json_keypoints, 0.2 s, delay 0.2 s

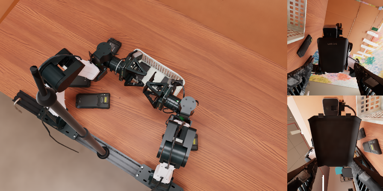R 286 -22 184, -1 100 0, -26 0 -97, 59. L 312 20 179, 2 -100 0, 25 1 97, 82. Camera -54 -205 1394, 24 15 -96, 52 -85 0
{"right": {"points": [286.9, -142.5, 183.8, 296.3, -22.3, 221.8, 275.7, -22.6, 145.6]}, "left": {"points": [309.5, 140.4, 178.7, 325.0, 20.9, 228.5, 299.1, 20.0, 129.7]}}

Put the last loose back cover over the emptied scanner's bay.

{"right": {"points": [286.9, -142.5, 183.7, 295.5, -22.4, 218.4, 276.5, -22.6, 148.8]}, "left": {"points": [316.5, 124.6, 184.1, 330.3, 5.4, 234.8, 307.4, 3.9, 136.0]}}
